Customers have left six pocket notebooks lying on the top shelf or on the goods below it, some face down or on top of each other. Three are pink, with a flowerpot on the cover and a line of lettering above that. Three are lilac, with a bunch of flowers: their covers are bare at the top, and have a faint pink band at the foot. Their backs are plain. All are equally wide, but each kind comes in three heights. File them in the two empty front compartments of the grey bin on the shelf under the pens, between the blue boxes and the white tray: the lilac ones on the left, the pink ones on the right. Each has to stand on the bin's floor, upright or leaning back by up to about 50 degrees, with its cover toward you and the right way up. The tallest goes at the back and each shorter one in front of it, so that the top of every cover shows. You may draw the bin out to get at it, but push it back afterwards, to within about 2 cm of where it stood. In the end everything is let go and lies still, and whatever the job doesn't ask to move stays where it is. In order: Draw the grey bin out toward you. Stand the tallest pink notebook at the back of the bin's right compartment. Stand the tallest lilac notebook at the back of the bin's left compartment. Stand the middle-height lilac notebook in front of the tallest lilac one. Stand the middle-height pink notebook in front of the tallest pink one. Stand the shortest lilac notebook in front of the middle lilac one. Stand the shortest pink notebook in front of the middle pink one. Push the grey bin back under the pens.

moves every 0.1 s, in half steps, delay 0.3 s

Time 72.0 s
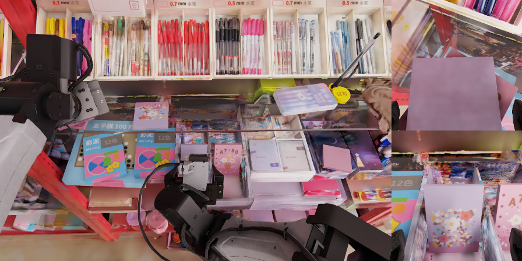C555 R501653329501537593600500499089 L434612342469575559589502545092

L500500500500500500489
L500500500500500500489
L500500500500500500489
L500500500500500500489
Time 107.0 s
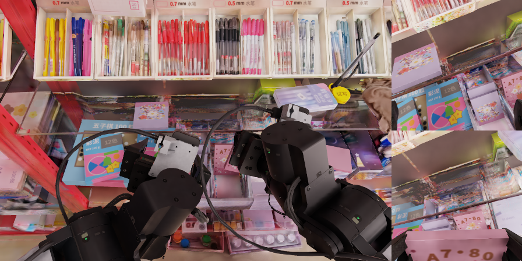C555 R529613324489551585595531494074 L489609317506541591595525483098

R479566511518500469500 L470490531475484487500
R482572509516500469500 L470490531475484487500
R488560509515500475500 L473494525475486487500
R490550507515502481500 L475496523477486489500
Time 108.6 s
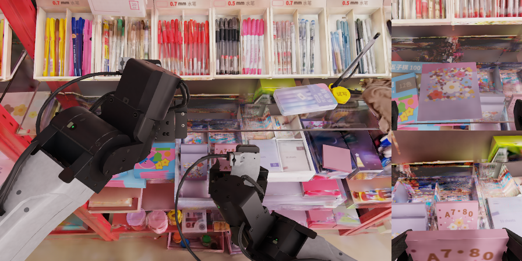C555 R523637324500541591600503499074 L479602334496565576600501504098

R502526498496498494500 L490498498
R504526498496498494500 L490498499
R502522496 L492498500
R500512498 L494500500
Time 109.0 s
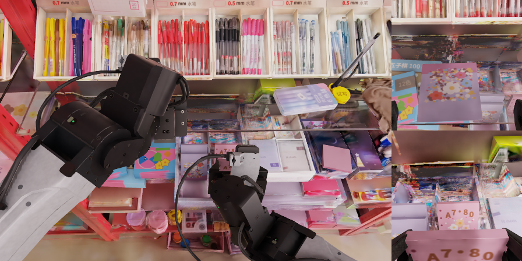C555 R523637324499540592600503499074 L479603334496566575600500504098

hold
hold
hold
hold
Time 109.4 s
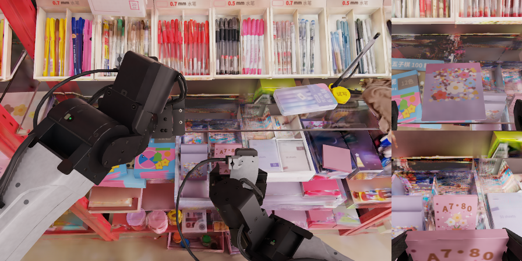C555 R524640324500541591600501500074 L478603334495567574600501505098

hold
R502506498
R506510498
R506508498
hold
R498500504502502504500
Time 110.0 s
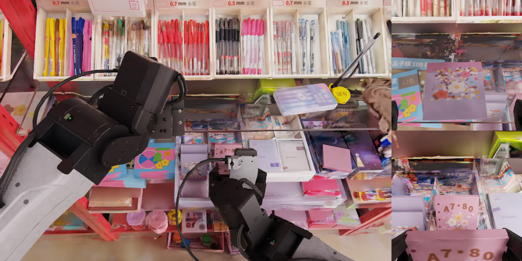C555 R524641324500542591600501500074 L478603334495567574600501506098

R496504508504502506500
R496512510504500506500
R496518510504500506500
R495520516504500506500
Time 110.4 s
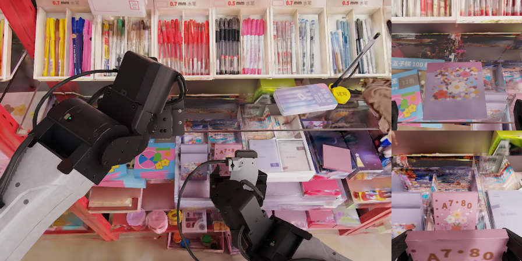C555 R524642324499542591600501500074 L478603334495567574600501506098

R493522524504500504500
R496526532
R496528536
R492512548506498504500
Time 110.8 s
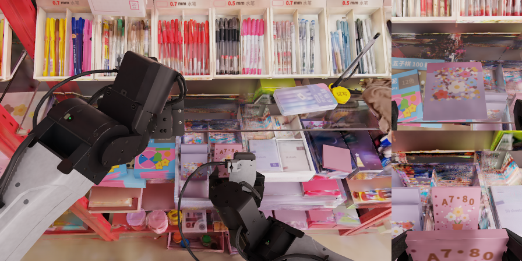C555 R524648326500542591600501500074 L478603334495567574600501506098

R483496555510498506500
R482482545510498508500
R478476545511498511500
R480474545511498511500
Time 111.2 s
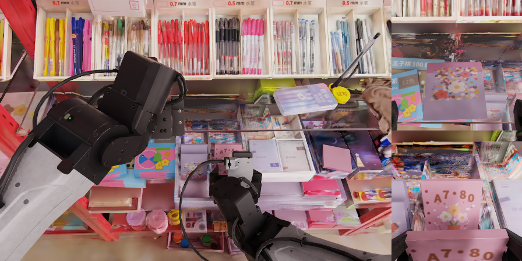C555 R525655331502544590600499498074 L478603334495567574600501506098

R484480545510498508500
R488488533508498504500
R489488523508498504500
R489492517506498504500
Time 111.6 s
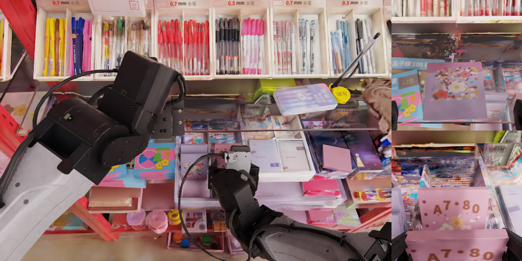C555 R524656336501543590600501498074 L478603334495567574600501506098

R493494516
R495500514502500502500
R497502512
R498500510
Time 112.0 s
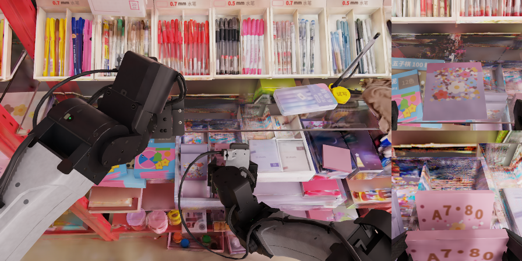C555 R524657338500542591600501499074 L478603334495567574600501506098

R498494508
R496492508
R496492506
R496494506
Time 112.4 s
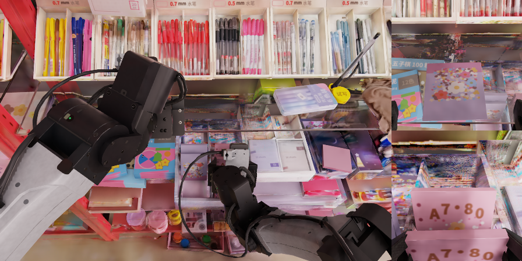C555 R524659338501543590600501499074 L478602334495567574600501505098

R498494506
R498494506
R498496504
R496496504
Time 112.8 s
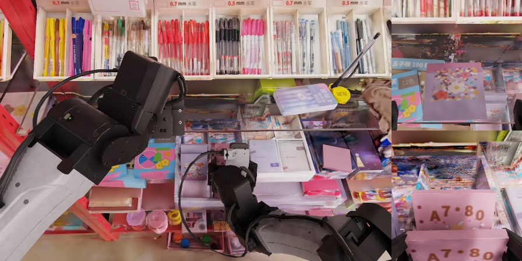C555 R524659339500542591600501499074 L478602334495567574600501505098

R496496504
R498494504
R498494504
R498494502
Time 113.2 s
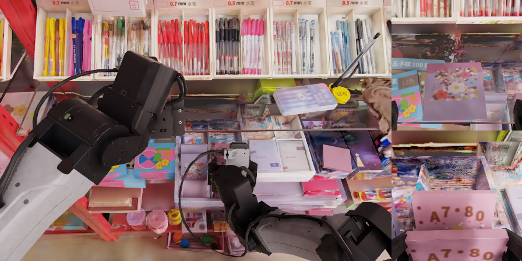C555 R524659339500542591600501499074 L478602334495567574600501505098

R498496502
hold
hold
hold
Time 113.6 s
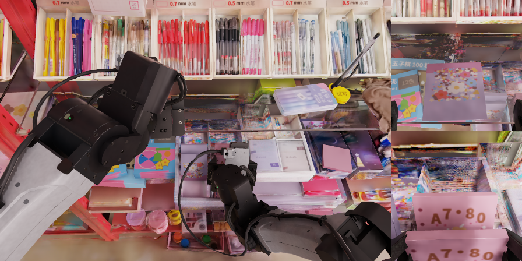C555 R524658339500542591600501499074 L478602334495567574600501505098

hold
hold
R500500498500500500517
R500500498500500500517
R500500498500500500512
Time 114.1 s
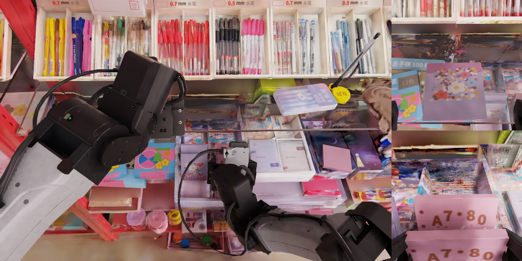C555 R524658339500542591600502499074 L478602334495567574600501505098

hold
hold
hold
R505492476498502498500 L499516512
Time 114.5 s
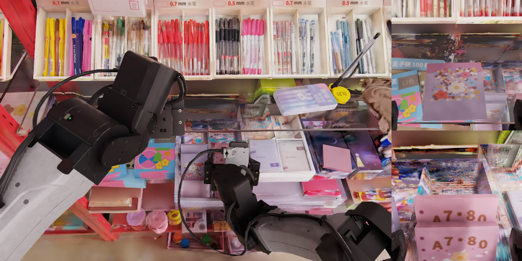C555 R524658339500542591600502499090 L478602334495567574600501505098

R508484452 L499530524502498500500
R509480434 L499540528
R514492429494504496500 L501538524
R519512437490506494500 L505528520
R523524445488506491500 L505522518
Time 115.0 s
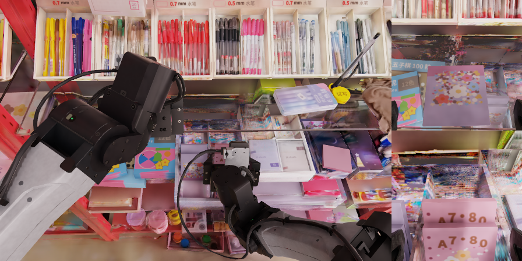C555 R522652336498538592600504501090 L477605336494567574600501507098

R526528455489506489500 L505522514
R524528469490506492500 L503526512
R521528479490506492500 L503528512
R519530485492506492500 L501530512500502502500
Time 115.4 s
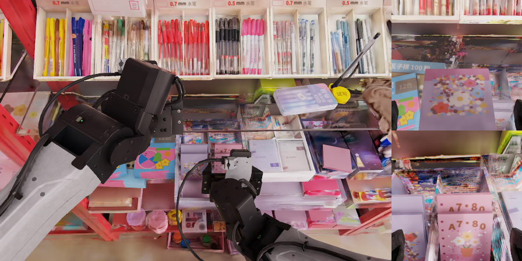C555 R522649328497538592600505501090 L477608338494566575600501507098

R517528485492504492500 L504524508
R515526487494504494500 L504524506
R515526487492502494500 L504520506
R512522491494502496500 L502524506
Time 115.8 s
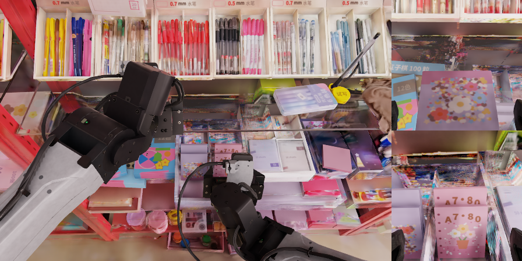C555 R523649327498539592600504500090 L477611339494566575600501507098

R508512494 L500522504
R504504498 L500514504
L502508502
L502506500
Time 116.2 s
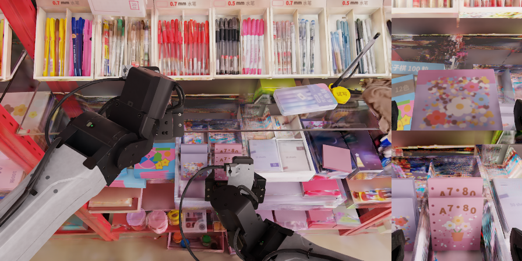C555 R524652326500542591600501499090 L477613340494565575600502506098

L502508500
L502508500
L502508500
L500506500
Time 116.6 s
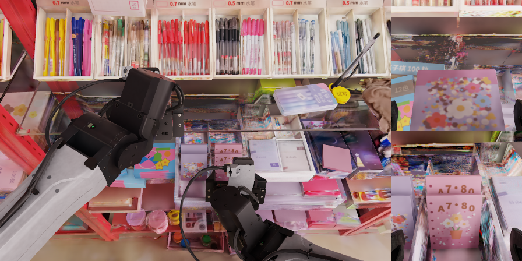C555 R524652325500542591600501499090 L477613341494565576600501506098

L500506500
hold
hold
hold
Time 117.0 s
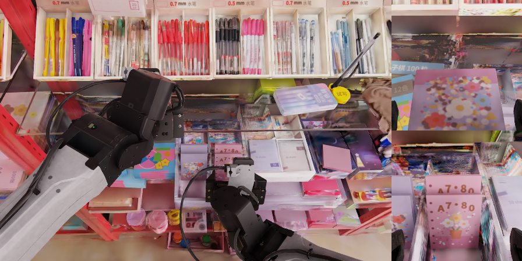C555 R524652325501542591600501499090 L477614341495565576600501506098

hold
L500500500498498500494
L500500500498498500494
L500500500498498500489
L500496498500498500489
L498496498500500500489
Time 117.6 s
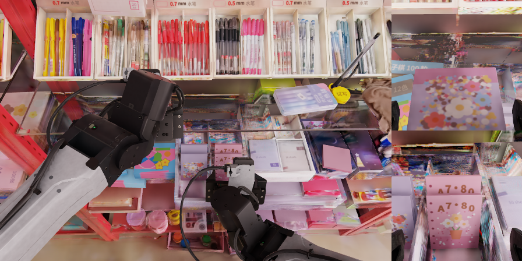C555 R524652325500542591600501499090 L477615341494566575600502506092

L498496498500500500489
L500496498500500500489
L498496498500500500489
L500496498500500500489
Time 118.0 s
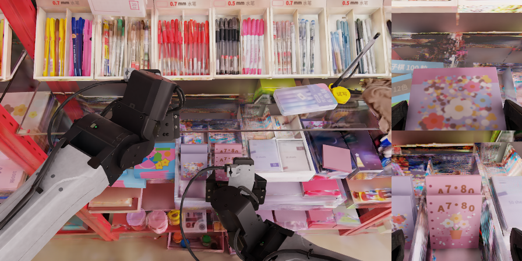C555 R524652325500542591600501499090 L477615341494566575600502506077

L500496500500500500494
L500496500500500500494
R486470493508488508509 L501472488498498500494
R471442487515474517509 L501446476498498500504
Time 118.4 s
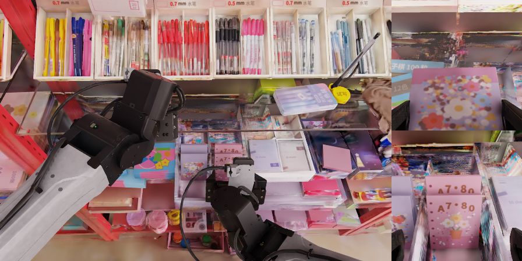C555 R524652325500542591600501499090 L477615340494566575600502506074

R463418482521466523505 L511432473496502492500
R457410480523462523500 L519438471493506486500
R459416480523462521500 L521454475485508477500
R461422478521462519500 L525466479482508469500
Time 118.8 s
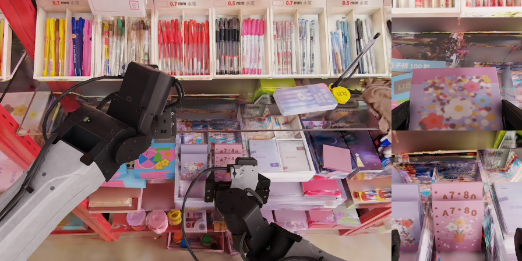C555 R523645324491535593599509506098 L477607339495566575600501506074

R461422480521462519500 L527476483478508463500
R461416484523464519500 L525480485478508461500
R467428488519470515500 L525486487480508465500
R466422492521470515500 L529482487482508463500
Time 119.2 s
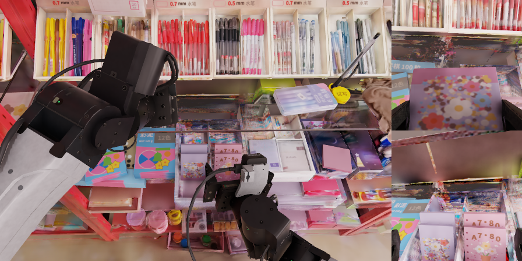C555 R518630321472520594595521524098 L480598336506570572599488503074

R466410496523470517500 L533476490480510459500
R470412498523474517500 L528478493484508465500
R466400498525470521500 L530474492484508461500
R466394498527468525500 L533470490480510457500
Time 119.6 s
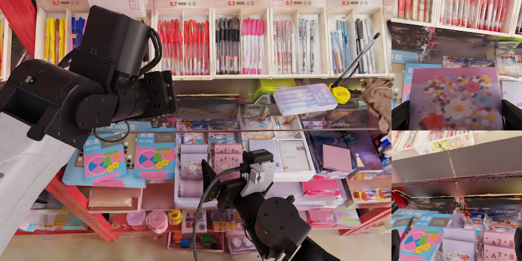C555 R516622320460510591590526536098 L482593335520573565596471503074

R466384498529464527500 L534462492480510451500
R464378496531462530500 L536456492481510449500
R462376492533460530500 L541458488479512447500
R463374488535460530500 L543456486479514447500
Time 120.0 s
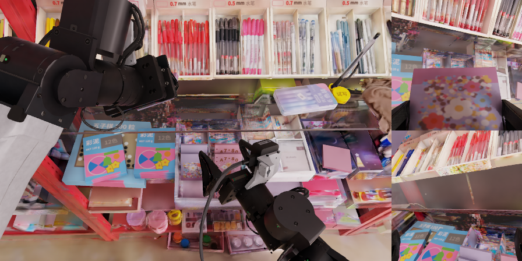C555 R513611321451497587582530548098 L484587335534572560589454504074

R464376490535460530500 L541454490479514447500
R468374494535460530500 L541452488479516447500
R470376500535460528500 L540448492481516445500
R472380505535460528500 L540444492481516445500
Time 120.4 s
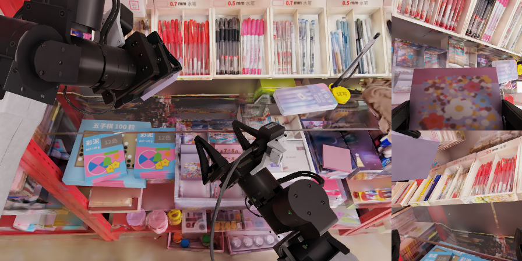C555 R509598322440480577570533563098 L488580335553567553576435507074

R472384507535460528500 L540440494483516445500
R474388507533462526500 L540434496487516443500
R478410503525468521500 L534450498488514453500
R484432499517476517500 L526464501492512466500
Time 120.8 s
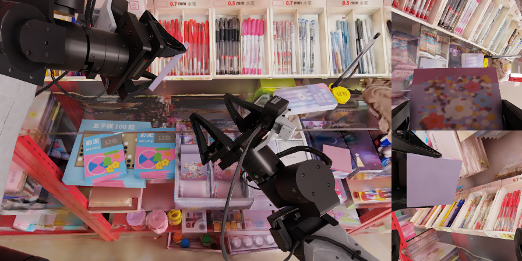C555 R506584327433462564556533576098 L492573335570556545558419511074

R486456497511482511500 L520480503493510476500
R488470505506486508500 L516490507495508482500
R487478513502488506500 L514494509495506484500
R489482517502488504500 L511496511495506484500
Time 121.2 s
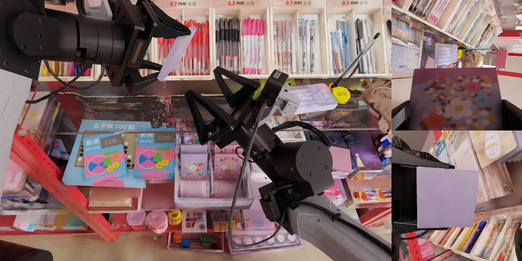C555 R503575328431451553544530585098 L495567334579546540544412515074

R489484515502490504500 L510496508495506486500
R491486512502492502500 L510494508499506488500
R492488506500494502500 L510496506500506492500
R494488504 L508498506502506494500
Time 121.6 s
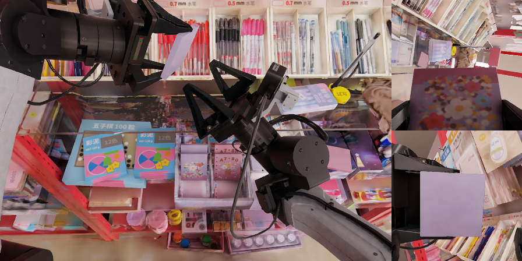C555 R502573330430448549539531587098 L496567334582543538539410519074

R494490504 L508500506502504494500
R494490504 L508500506502504494500
R494490504 L506498504502504496500
R494494506 L504492500
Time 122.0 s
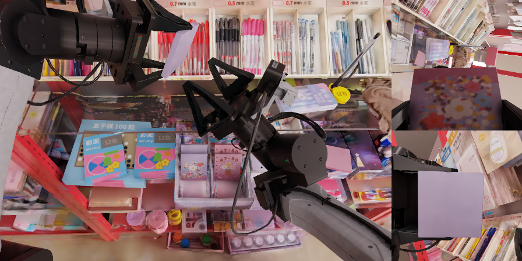C555 R502573330430448549537531587098 L496566335583542537537409519074

R494500506 L502492498
R496506506 L500494500
R498504502 L498496500
hold
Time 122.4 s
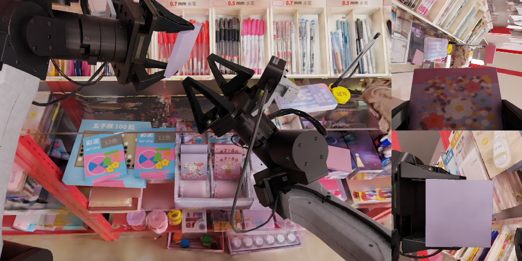C555 R501571330430447547536531588098 L497567335584540536536408518074

hold
hold
hold
hold
hold
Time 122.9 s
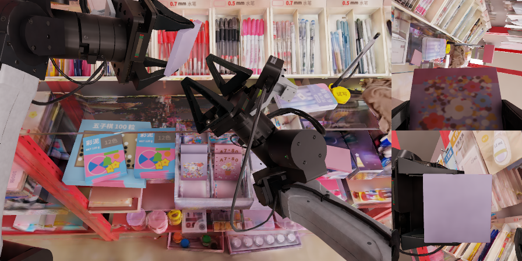C555 R501571331429447547536531588098 L497566335584539536536408517074

L500504500
L500504500
R496492504 L500504500
R490484509
